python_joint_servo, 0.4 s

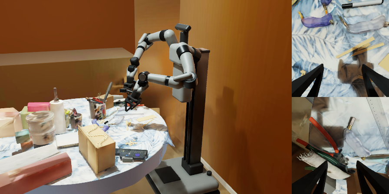R joints -60 66 -81 -122 -25 10 -64, 340 -162 120, 1 0 -100, 74 68 1, 53. L joints -27 53 -36 -126 47 71 5, 447 163 134, 40 -13 -91, -67 -72 -19, 69. Camera 908 1767 825, -32 -88 -34, -94 34 0
right.servo_j([-1.051, 1.149, -1.411, -2.135, -0.442, 0.170, -1.113])
right.gripper.move(0.053)
left.servo_j([-0.469, 0.931, -0.624, -2.194, 0.823, 1.241, 0.090])
left.gripper.move(0.069)

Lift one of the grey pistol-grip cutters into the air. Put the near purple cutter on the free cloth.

right.servo_j([-1.034, 1.065, -1.374, -2.008, -0.549, -0.113, -1.114])
right.gripper.move(0.055)
left.servo_j([-0.250, 0.627, -0.364, -2.104, 0.819, 1.309, 0.341])
left.gripper.move(0.071)
